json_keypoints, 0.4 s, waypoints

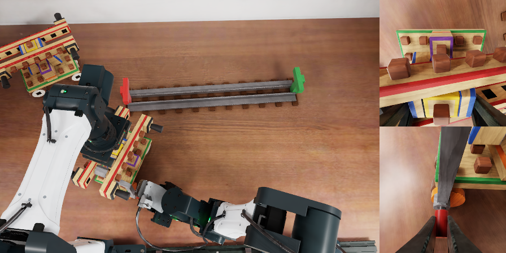R 151 153 51, 30 79 -53, 93 -36 0, 14. L 250 204 183, -3 -7 -100, 93 -37 0, 64. Camera 31 29 898, 35 0 -94, -3 -100 -1
{"right": {"points": [114.9, 57.8, 114.6, 135.5, 158.6, 50.6, 167.0, 146.4, 50.5]}, "left": {"points": [253.8, 213.2, 303.0, 288.8, 188.7, 183.3, 211.4, 219.9, 183.4]}}

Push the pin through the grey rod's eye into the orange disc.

{"right": {"points": [111.5, 58.8, 108.8, 142.4, 158.4, 48.6, 160.9, 150.7, 48.6]}, "left": {"points": [253.7, 211.4, 282.1, 260.4, 193.6, 161.7, 220.2, 208.1, 164.9]}}
